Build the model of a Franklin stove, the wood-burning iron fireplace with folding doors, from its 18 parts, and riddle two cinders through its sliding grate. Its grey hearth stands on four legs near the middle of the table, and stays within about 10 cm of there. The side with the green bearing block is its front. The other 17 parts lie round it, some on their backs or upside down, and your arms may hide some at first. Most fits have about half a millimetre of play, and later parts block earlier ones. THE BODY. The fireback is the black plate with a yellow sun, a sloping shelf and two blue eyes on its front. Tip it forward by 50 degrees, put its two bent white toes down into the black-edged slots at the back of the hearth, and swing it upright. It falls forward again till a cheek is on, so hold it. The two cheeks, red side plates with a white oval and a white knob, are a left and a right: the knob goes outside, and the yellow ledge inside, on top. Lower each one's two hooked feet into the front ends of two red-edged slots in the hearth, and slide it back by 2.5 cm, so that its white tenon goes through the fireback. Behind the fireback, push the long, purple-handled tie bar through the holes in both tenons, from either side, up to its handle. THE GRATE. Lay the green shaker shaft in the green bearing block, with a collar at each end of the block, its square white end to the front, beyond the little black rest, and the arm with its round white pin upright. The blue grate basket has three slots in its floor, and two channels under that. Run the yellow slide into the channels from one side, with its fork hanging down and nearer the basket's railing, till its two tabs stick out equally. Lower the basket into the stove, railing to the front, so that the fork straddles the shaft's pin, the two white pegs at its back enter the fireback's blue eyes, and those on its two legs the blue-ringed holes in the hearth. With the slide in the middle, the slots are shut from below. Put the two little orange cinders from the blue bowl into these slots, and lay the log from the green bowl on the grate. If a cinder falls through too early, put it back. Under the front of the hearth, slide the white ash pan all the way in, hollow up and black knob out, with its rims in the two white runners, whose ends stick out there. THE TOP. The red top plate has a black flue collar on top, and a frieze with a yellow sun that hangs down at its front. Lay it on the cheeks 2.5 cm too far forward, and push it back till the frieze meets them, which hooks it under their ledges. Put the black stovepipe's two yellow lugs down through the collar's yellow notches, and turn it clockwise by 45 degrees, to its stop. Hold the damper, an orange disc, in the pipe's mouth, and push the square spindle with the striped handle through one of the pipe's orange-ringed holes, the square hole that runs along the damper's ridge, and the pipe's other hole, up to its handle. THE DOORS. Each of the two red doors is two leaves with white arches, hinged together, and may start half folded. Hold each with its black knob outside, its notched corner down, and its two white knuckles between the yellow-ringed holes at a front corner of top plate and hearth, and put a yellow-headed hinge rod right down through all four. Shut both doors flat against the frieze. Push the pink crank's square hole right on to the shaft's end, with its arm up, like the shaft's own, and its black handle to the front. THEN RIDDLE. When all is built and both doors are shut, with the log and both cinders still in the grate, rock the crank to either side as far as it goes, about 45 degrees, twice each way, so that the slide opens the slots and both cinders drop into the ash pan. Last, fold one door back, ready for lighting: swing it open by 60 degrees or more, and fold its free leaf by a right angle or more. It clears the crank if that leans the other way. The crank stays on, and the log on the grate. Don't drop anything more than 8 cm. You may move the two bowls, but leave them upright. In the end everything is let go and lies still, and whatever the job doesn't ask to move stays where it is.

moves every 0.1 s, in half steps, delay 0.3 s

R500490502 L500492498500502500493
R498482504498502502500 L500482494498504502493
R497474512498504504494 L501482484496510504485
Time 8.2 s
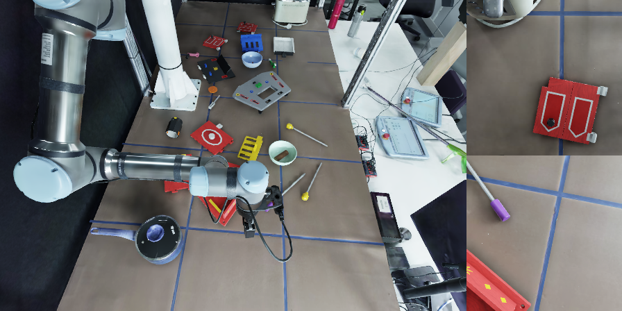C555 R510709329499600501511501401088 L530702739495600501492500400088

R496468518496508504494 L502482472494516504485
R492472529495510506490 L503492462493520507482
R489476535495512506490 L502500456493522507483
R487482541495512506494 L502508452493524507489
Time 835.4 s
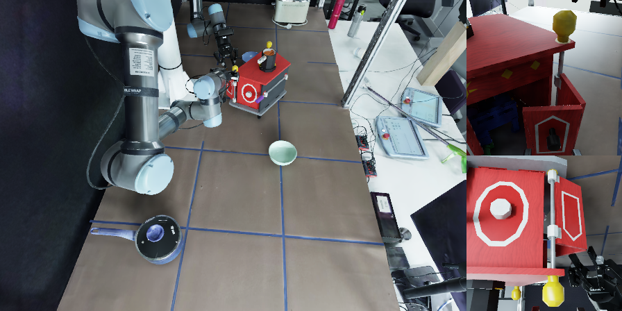C555 R497682500532539586406500535039 L495710541526561425406500467042

done
